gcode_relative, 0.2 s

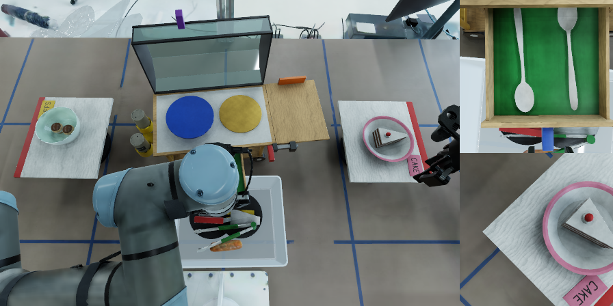R 344 -516 212, 0 0 -100, 68 -73 0, 56. L 271 -4 189, 1 0 -100, 8 -100 0, 33. Camera 177 -26 811, 35 -1 -94, -2 -100 0

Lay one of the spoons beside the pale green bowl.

T1 G91 G1 X0.0 Y0.0 Z0.0 A0.0 B0.0 C0.0 S56.3
T2 G91 G1 X69.9 Y26.4 Z-1.1 A0.3 B-2.3 C3.1 S32.3
